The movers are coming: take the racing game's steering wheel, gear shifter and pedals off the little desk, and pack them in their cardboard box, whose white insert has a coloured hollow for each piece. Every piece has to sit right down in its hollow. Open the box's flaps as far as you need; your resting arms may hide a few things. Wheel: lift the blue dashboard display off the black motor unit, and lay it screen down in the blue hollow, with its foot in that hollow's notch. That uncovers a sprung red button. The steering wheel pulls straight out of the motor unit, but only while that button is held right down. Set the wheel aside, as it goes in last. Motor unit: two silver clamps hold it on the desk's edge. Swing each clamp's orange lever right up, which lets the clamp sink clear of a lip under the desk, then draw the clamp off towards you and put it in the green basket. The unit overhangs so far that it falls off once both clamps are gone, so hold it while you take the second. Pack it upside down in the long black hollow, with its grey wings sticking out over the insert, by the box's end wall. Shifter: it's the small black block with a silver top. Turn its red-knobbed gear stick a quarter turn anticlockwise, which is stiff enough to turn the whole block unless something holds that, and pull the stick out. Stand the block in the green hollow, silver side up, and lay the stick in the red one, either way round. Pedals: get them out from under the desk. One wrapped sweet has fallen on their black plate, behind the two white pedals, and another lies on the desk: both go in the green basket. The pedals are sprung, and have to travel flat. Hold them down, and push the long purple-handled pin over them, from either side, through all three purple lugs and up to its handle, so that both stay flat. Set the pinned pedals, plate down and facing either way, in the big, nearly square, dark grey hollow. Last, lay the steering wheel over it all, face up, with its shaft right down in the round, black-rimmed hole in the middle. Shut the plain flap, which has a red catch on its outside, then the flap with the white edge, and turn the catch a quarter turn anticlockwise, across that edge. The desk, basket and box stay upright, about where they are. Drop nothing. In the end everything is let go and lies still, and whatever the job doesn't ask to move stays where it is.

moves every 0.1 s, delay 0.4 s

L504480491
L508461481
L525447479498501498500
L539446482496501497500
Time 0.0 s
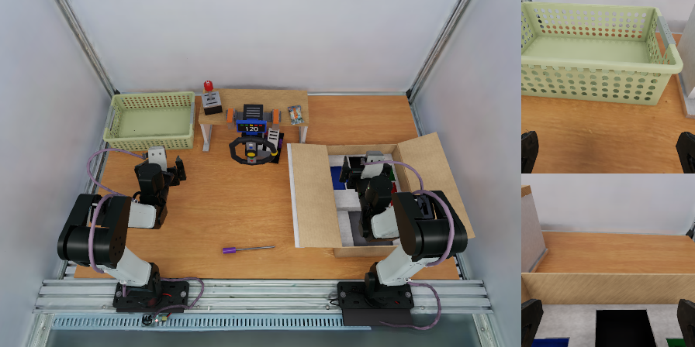C559 R578707394503517598600497498092 L426713395488536593599499513093

L549463487489500497500
L549478486484499498500
L545483484483496499500
L542476483485495499500
L542470485487495499500
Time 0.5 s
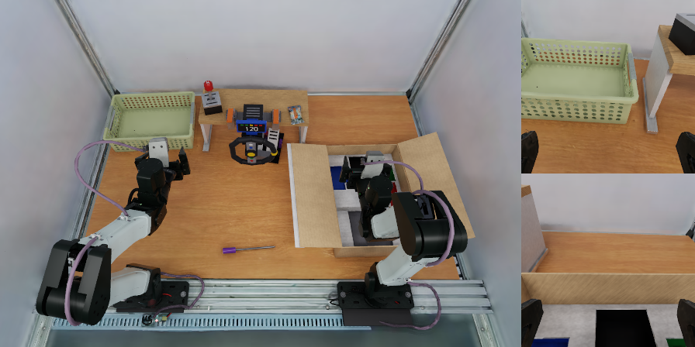C559 R578707394503517598600497498092 L439690391496531595600496506093

L542471487488495500500
L544475489487495502500
L544477489487495503500
L539481492488496504500
L532486494489496504500
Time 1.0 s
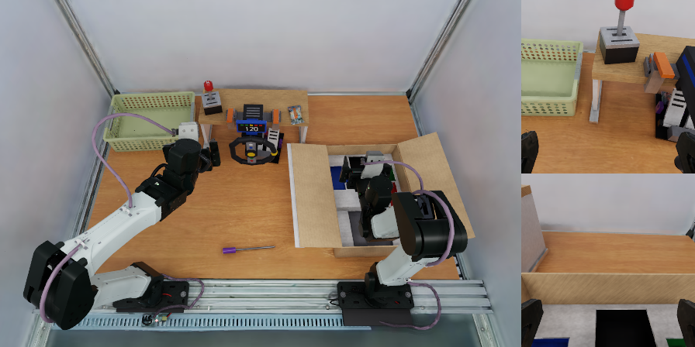C559 R578707394503517598600497498092 L463676388503543590600492501093

L524491496490496505500
L515496497492496505500
L513500499494497506500
L510503501495498506500
L511502504496499506500
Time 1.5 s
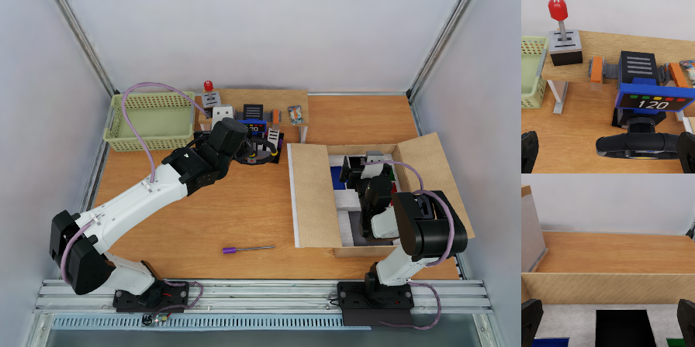C559 R578707394503517598600497498092 L484666387505554584600492499093

L511501505497499505500
L509500503498499504500
L508499502498499503500
L507499502499500503500
L506499502
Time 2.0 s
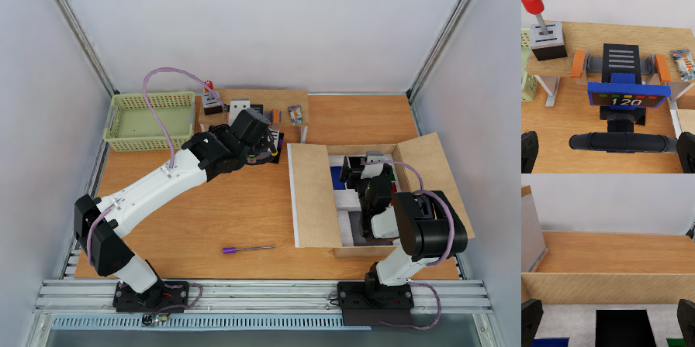C559 R578707394503517598600497498092 L491666388503560580600497499093

L507499502499500503500
L508499502499500503500
L506498501
hold
hold
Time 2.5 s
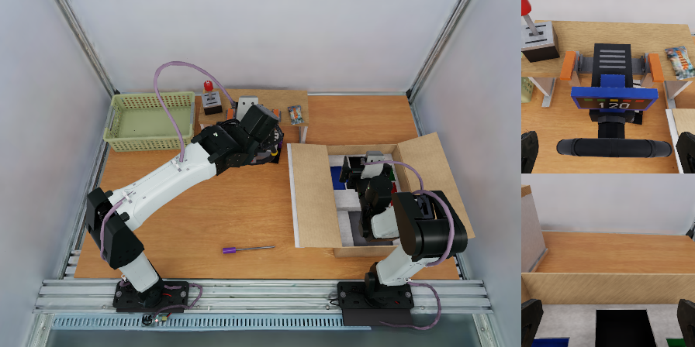C559 R578707394503517598600497498092 L494666389503562579600499498093

hold
hold
hold
hold
L498500501
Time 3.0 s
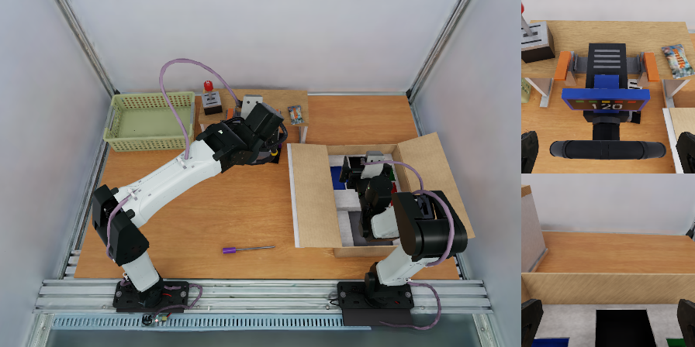C559 R578707394503517598600497498092 L496666390502562578600500497093

L498500501
L498499501
hold
hold
L499509511
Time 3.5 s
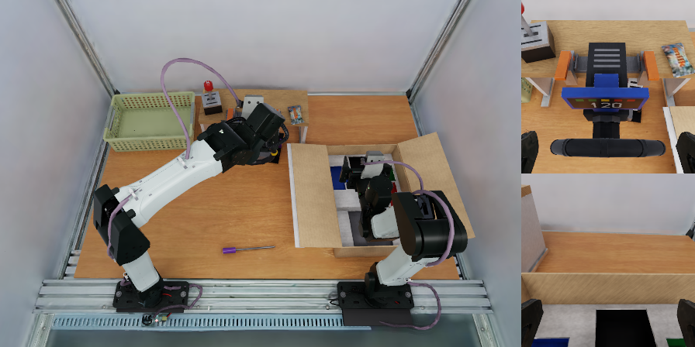C559 R578707394503517598600497498092 L496666389502562578600501497093

L499517519
L500518519
L500522522
L501521520
L502518519
L502515515499503499500
L503514513499503499500
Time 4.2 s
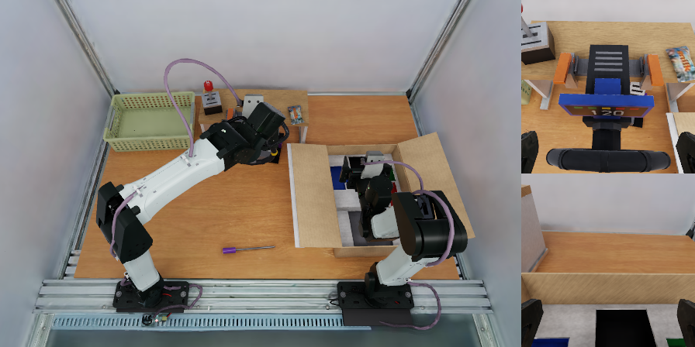C559 R578707394503517598600497498092 L496669393500562578600501499093

L503513511499503499500
L503513511499503499500
L503514511499503500500
L502514511499503500500
L502514511499503500500
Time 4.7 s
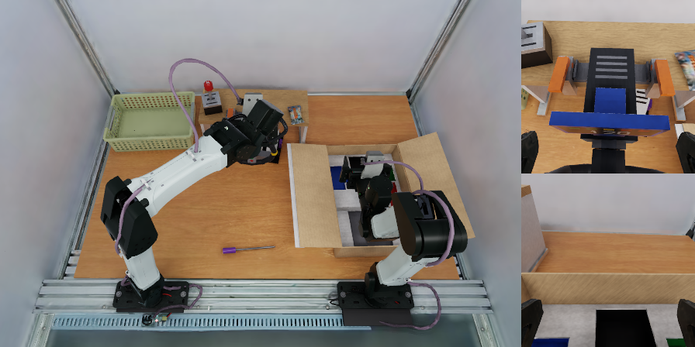C559 R578707394503517598600497498092 L495673398499562579600501500093

L502512509499503499500
L501510507499503499500
L502509504499503499500
L501508503499503500500
L501509503
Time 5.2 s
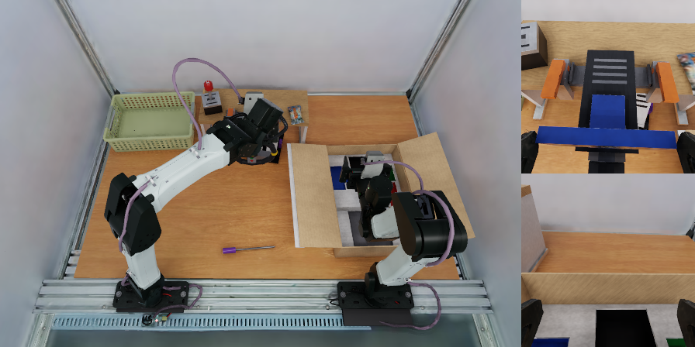C559 R578707394503517598600497498092 L496675401499562578600501500093

L501509503
L501509503
L501509502
L501508502
L501508502
L501508502
L501508502
L501508503
L500507502
L500505502
L501503502
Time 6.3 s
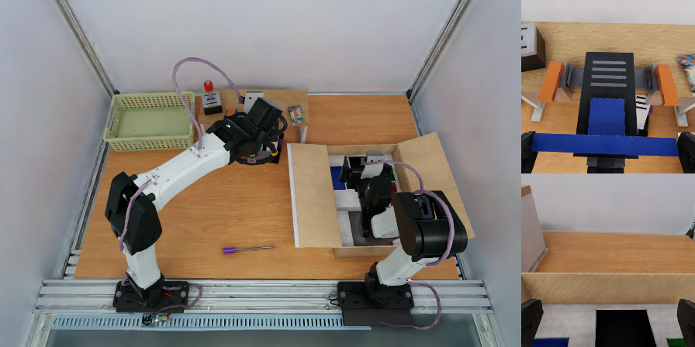C559 R578707394503517598600497498092 L496675402500562579600501499093

L501502501
L500502501
L500502501
L500502501
L500502501
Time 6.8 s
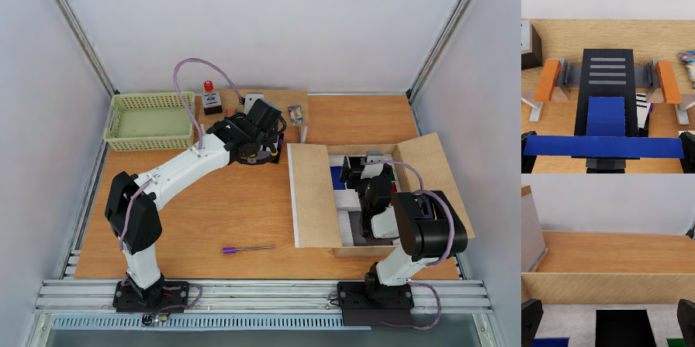C559 R578707394503517598600497498092 L496677402501563578600501498093

L500502501
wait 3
L500501501500500500476
L500500500500500500476
L500500500500500500484
L500500500500500500486
L500500500500500500486
L500500500500500500485
hold
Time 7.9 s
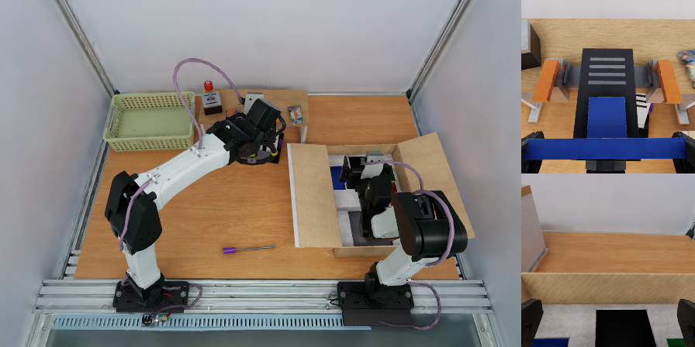C559 R578707394503517598600497498092 L496677402501563578600501497084

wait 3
L500491500
L500482500
L500468500
L500455500
L501444496504503499490
L501441492507506499490
L501449483511511501490
L502448476515516502490
L503440473520519500490
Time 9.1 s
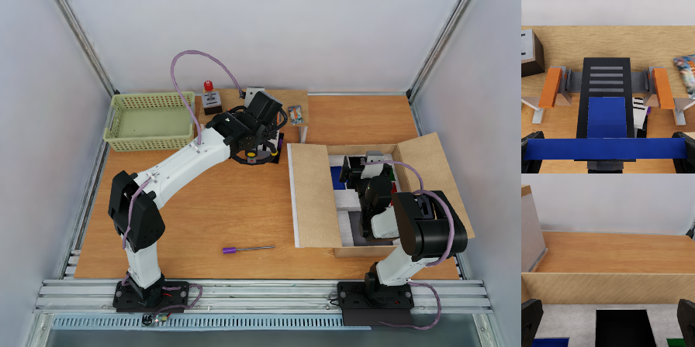C559 R578707394503517598600497498092 L497668403502562578600500497084

L508433473524522497490
L513433476526522495490
L515440477527523496490
L516446478527523496490
L517448477527523496490
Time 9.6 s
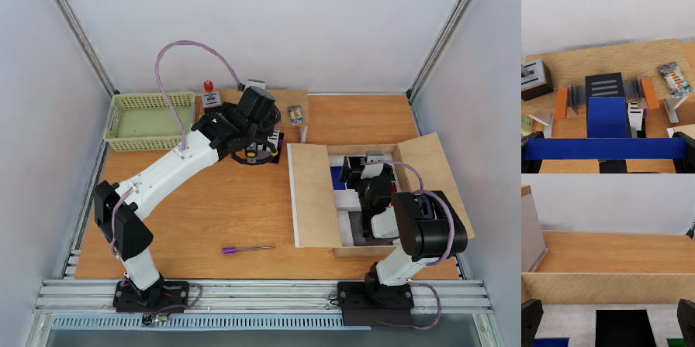C559 R578707394503517598600497498092 L496658397512554583598507481084

L516449476527524495490
L516449475528524494490
L516454473528525494490
L515457472528524494490
L515463472528525494490
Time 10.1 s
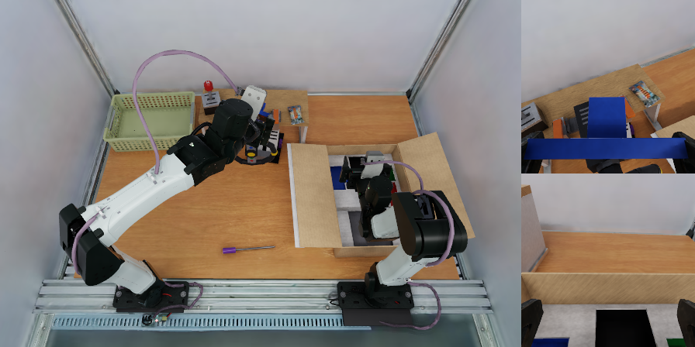C559 R578707394503517598600497498092 L499649390534535587590515459084

L514467471528525493490
L512472470529525493490
L511474470529525492490
L511477468530525492490
L512479467530525492490
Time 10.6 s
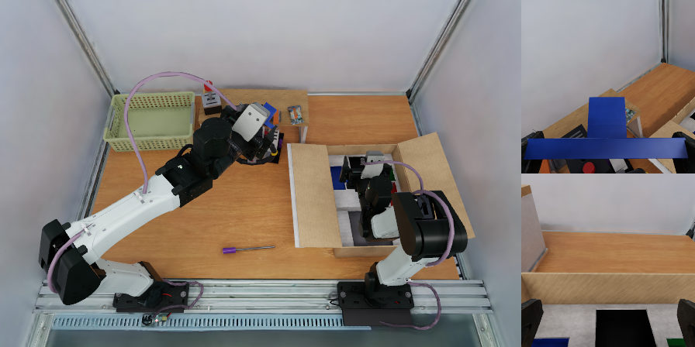C559 R578707394503517598600497498092 L504647381558516580575527440084

L511483465530526492490
L510486464531526491490
L509490466530525491490
L509493469527523492490
L508493472524520493490
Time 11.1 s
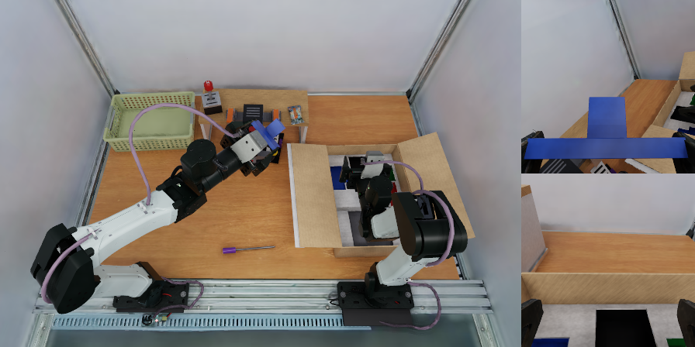C559 R578707394503517598600497498092 L507655373577501564558541430084

L506487474522517493490
L504485477520514493490
L503486480517511494490
L502488484514509495490
L501490486512507495490
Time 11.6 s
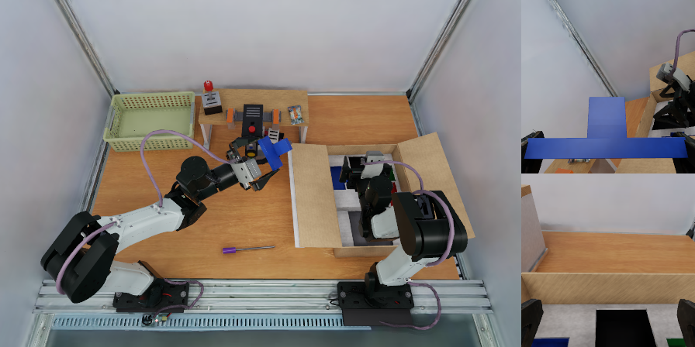C559 R578707394503517598600497498092 L509662366590487542542555428084

L501492489510507496490
L500495490509506496490
L500495490508506497490
L500493491507504497490
L500491493506503497490
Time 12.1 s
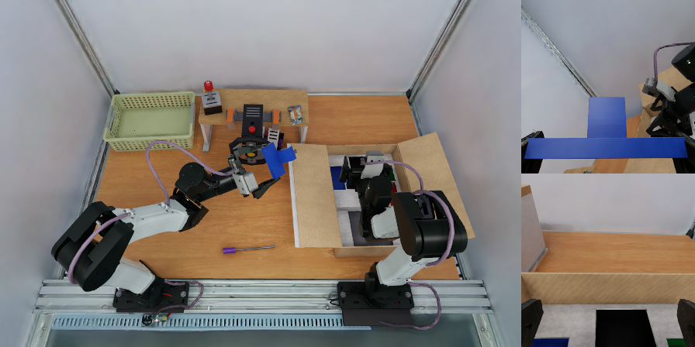C559 R578707394503517598600497498092 L511663361593480530536563431084

L499489495505502497490
L500491496504502497490
L500492497503501498490
L500493498502501498490
L499493498
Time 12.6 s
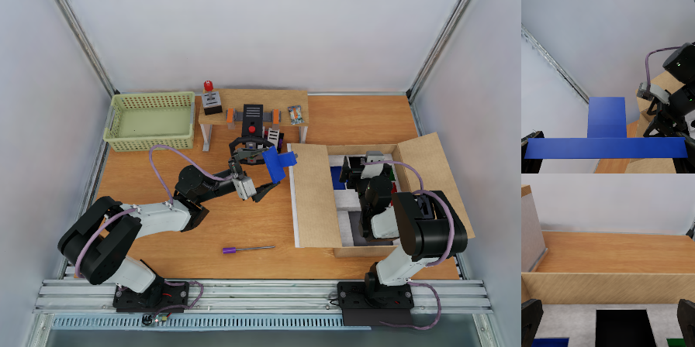C559 R578707394503517598600497498092 L511664359594478525533566433084

L499493498
L499493498
L499493498
L499493498
L499493498
L500493499
L500494499
L500495499
L500495499
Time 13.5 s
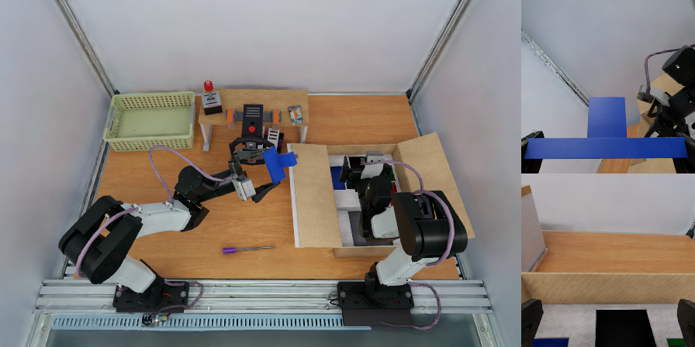C559 R578707394503517598600497498092 L511664359594477524533567433084

L500495499
L500496499
L500496499
L500495499
L500496500
L500496499
L500496499
L500496500
R500488505497500500500 L500496500
R500477510493500500500 L500496500
R500475519487499499500 L500496500
R501478528482499499500 L500496500
R502499523472499499500 L500496500
R503515513465499499500 L500496500
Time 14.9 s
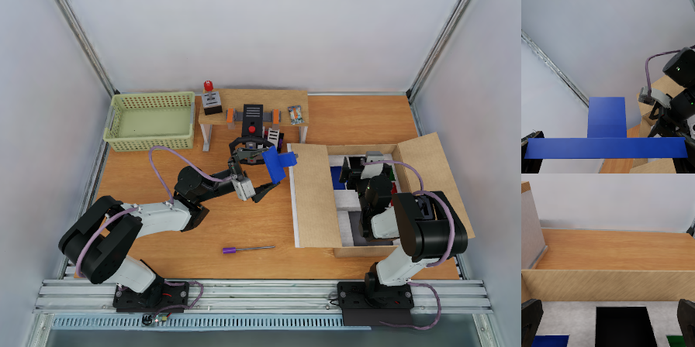C559 R578707393503521598600497498092 L511663359594477524533567434084

R504512499464498499500 L500496500
R504502490465498499500 L500496500
R504490479467498500500 L500496500
R503483470468498500500 L500496500
R503479457468498500500 L500496500
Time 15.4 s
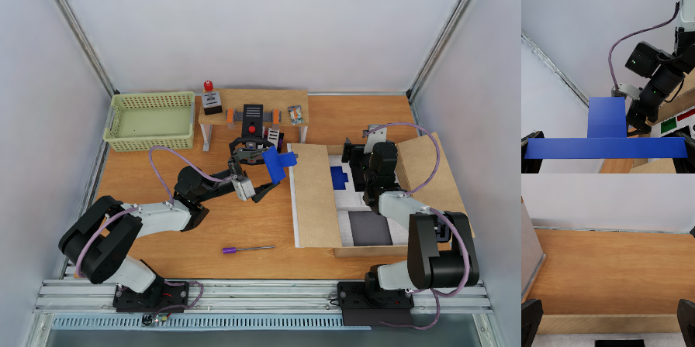C559 R578697404503541591600496499092 L511663359594477524533567434084

R503477447467498501500 L500496500
R503474436467498501500 L500497500
R502472428467498502500
R501478432472498502500
R500486441478498502500
